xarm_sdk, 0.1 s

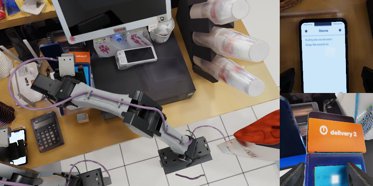R 415 110 196, 82 -21 -54, -24 -97 2, 51. L 219 442 40, 41 -4 -91, -7 -100 1, 82. Camera -26 -26 963, 33 -10 -94, -28 -96 0
right.set_servo_cartesian([415.0, 110.4, 195.6, 178.2, -57.3, -12.2])
right.set_gripper_position(480)
left.set_servo_cartesian([218.6, 441.5, 40.3, 179.4, -24.6, -3.6])
left.set_gripper_position(780)

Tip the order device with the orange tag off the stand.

right.set_servo_cartesian([415.4, 109.7, 176.3, 178.3, -54.0, -11.4])
right.set_gripper_position(87)
left.set_servo_cartesian([218.8, 441.6, 40.5, 179.5, -24.6, -3.6])
left.set_gripper_position(774)
